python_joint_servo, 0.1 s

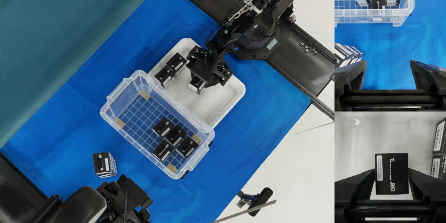R joints -7 -20 64 18 20 -27, 15 -200 55, -3 47 -88, 100 6 1, 47. L joints -29 -35 30 15 70 -32, -86 213 269, 0 -49 -87, -100 -1 0, 69. Camera -134 134 1230, 13 -15 -98, -75 -66 0
right.servo_j([-0.118, -0.356, 1.110, 0.314, 0.342, -0.463])
right.gripper.move(0.047)
left.servo_j([-0.514, -0.618, 0.529, 0.261, 1.214, -0.565])
left.gripper.move(0.069)

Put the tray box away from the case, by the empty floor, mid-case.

right.servo_j([-0.125, -0.464, 1.014, 0.213, 0.523, -0.355])
right.gripper.move(0.042)
left.gripper.move(0.070)
